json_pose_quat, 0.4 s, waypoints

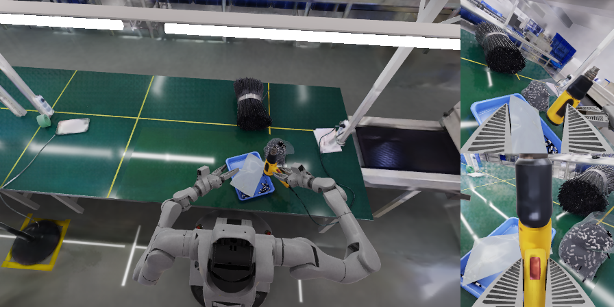R 524 -229 146, 54 60 -59, 73 -68 -2, 38. L 491 40 200, 72 -65 -25, -44 -70 56, 92. Camera -175 7 1374, 55 3 -84, 8 -100 1
{"right": {"position": [0.524, -0.229, 0.146], "rotation": [0.187, -0.819, -0.353, -0.411], "gripper": 0.038}, "left": {"position": [0.491, 0.040, 0.200], "rotation": [0.382, 0.788, -0.049, 0.480], "gripper": 0.092}}

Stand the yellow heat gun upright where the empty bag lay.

{"right": {"position": [0.545, -0.128, 0.163], "rotation": [0.201, -0.798, -0.387, -0.416], "gripper": 0.012}, "left": {"position": [0.510, 0.032, 0.227], "rotation": [0.295, 0.774, -0.135, 0.544], "gripper": 0.108}}
